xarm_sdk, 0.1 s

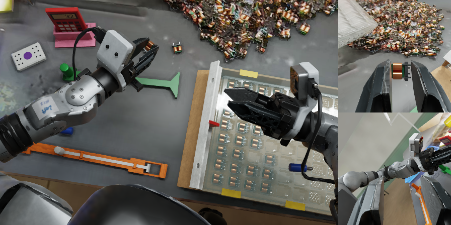R 271 -1 209, -18 96 22, 57 28 -77, 40. L 321 176 114, 93 -25 -28, -24 -97 6, 21. Camera 100 17 724, 20 11 -97, 47 -88 0
right.set_servo_cartesian([270.9, -0.8, 209.0, -74.3, -36.9, 1.0])
right.set_gripper_position(431)
left.set_servo_cartesian([321.0, 176.0, 114.2, 167.9, -73.3, -2.2])
left.set_gripper_position(219)

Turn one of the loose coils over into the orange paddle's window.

right.set_servo_cartesian([271.7, 0.4, 216.2, -70.2, -31.7, 0.3])
right.set_gripper_position(429)
left.set_servo_cartesian([316.9, 168.2, 126.8, 170.6, -78.0, -8.6])
left.set_gripper_position(146)
